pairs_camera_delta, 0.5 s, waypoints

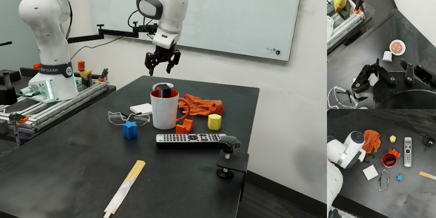R -17 -150 1112, -20 69 70, 88 -18 43, 76. Camera 387, 0 -92 -38

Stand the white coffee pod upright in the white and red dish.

position x=+7 y=+44 z=+0 rotation rx=+24.9 ry=+2.2 rz=+13.8 grip=-1
